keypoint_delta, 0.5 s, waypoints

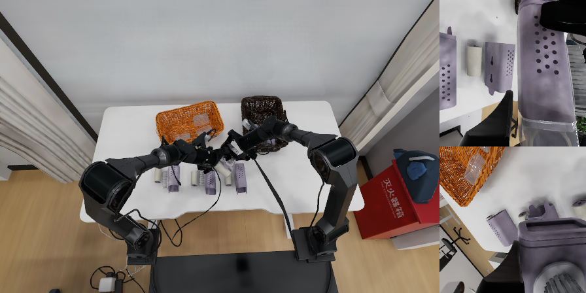R 51 846 464, -63 78 0, 69 56 -46, 71. L 31 806 401, 69 69 21, 68 -72 13, 87. Camera 1014, 1 87 50, 100 -1 0

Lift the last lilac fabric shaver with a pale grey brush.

R500500501529523480471477519 L500504503456547495541456511
